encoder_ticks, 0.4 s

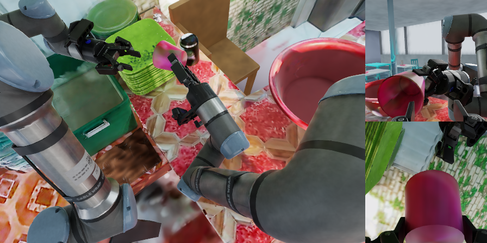R joints -24 -133 -107 71 66 239, 511 161 488, 74 65 18, -41 22 89, 70. L joints -59 -117 -87 -157 42 181, 489 290 496, -19 -98 1, -98 19 -1, 52. Camera 87 8 964, 42 18 -89, 19 -98 -10
1774,538,830,2854,2796,4769,70,1376,718,1062,262,2524,4107,52

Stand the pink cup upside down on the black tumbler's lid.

1659,662,992,2271,2853,4637,30,1426,732,1093,215,2574,4106,88
